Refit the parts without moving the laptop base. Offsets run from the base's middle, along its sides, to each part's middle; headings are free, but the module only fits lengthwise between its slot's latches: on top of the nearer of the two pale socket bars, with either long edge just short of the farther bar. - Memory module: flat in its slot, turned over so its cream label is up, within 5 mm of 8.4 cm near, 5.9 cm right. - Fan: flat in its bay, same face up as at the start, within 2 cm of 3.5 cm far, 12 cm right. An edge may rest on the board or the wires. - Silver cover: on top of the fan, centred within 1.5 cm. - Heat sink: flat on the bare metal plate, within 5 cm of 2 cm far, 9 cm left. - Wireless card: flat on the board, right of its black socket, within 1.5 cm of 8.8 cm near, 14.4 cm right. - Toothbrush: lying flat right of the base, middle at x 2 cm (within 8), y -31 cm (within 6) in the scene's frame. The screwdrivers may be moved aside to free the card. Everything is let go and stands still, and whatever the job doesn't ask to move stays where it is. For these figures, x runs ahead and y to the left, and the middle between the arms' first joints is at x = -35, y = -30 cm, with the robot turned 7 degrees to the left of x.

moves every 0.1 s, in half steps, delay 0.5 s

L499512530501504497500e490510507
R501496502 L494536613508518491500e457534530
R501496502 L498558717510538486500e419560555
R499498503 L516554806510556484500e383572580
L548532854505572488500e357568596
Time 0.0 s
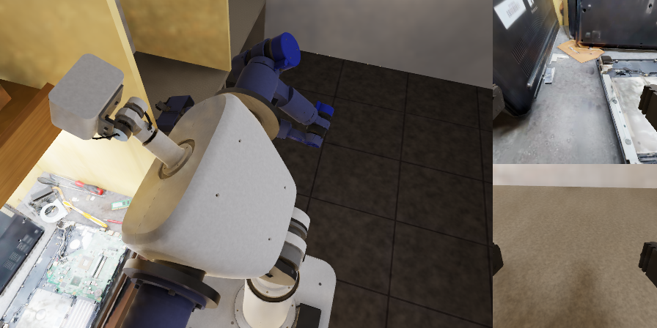C557 R411749473412537530531498595083e561731434 L362740262412539528530498595082e508722217

R501496502 L532504706503544497500e414536559
L554494701498548501500e406526561
L606500773487574504500e367524589
L619488754485576511500e362512594
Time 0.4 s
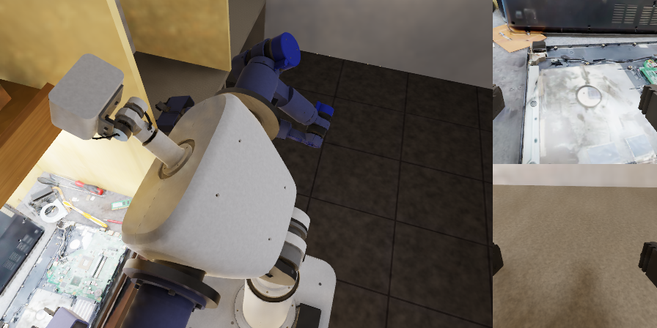C557 R411749473412537530531498595083e561731434 L364750296424545548549491587082e498729224

L595494671483558514500e390498575
L557496593488534510500e432494545
L517496532497512505500e474496517
L498496507
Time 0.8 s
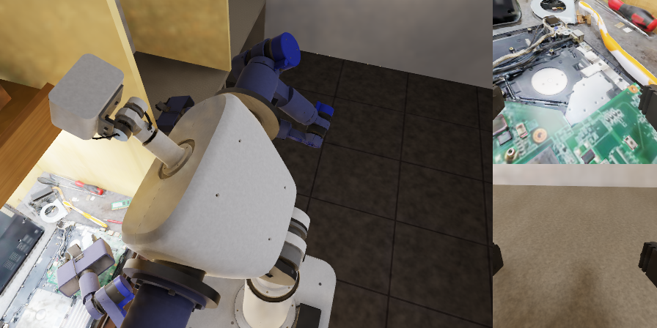C557 R411749473412537530531498595083e561731434 L382754361461550578587491549082e472738242

L496496501
L497496503
L499498503
hold
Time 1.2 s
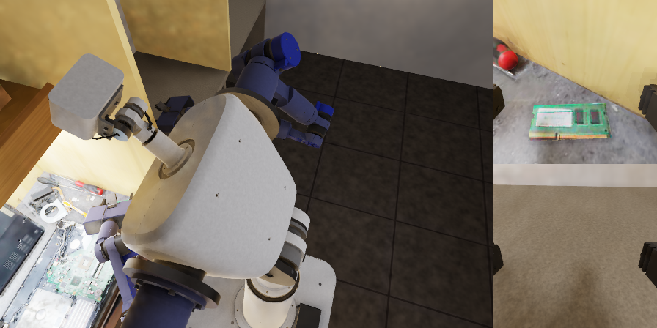C557 R411749473412537530531498595083e561731434 L396754385481554582597500523082e455739254

hold
L497514499500498500500e506500498
L496546495500492500500e525502492
L499554492499490498500e531502492
L503528495e517500495
L502504499
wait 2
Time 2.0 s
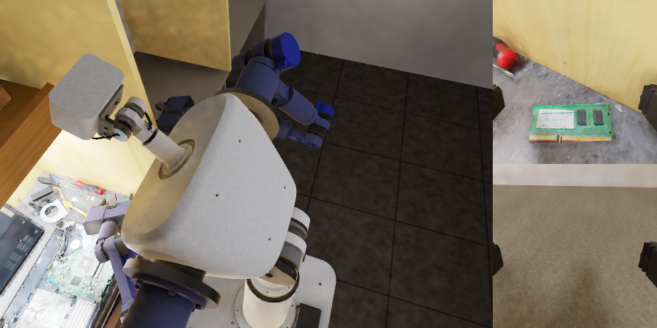C557 R411749473412537530531498595083e561731434 L396758385479554581597501525082e456739253

hold
L500504500
L500506500
L500502500500500500494
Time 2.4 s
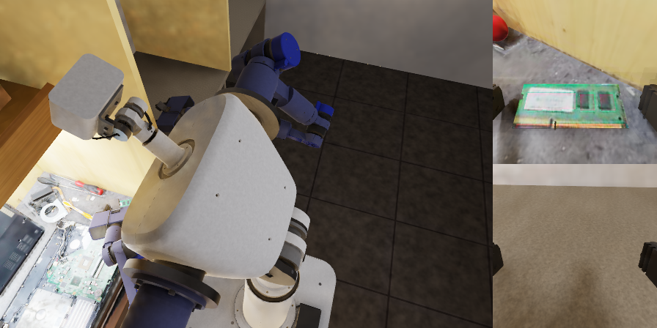C557 R411749473412537530531498595083e561731434 L396762384478555581596500527082e459739253

L500500500500500500494
L500502500500500500489
L500500500500500500489
L500500500500500500489
L500502500500500500489
L500500500500500500489
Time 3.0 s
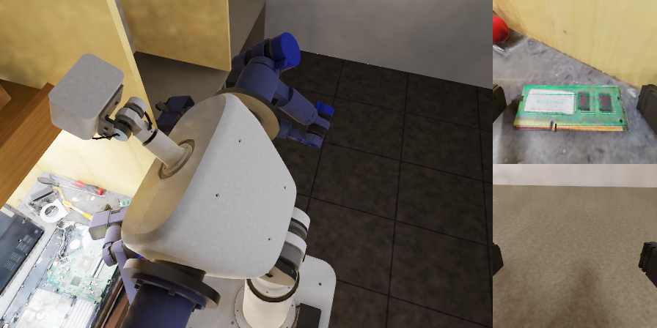C557 R411749473412537530531498595083e561731434 L396762384477554581596500527078e459739253

L500500500500500500490
L500500500500500500492
L500500500500500500494
L500500500500500500494
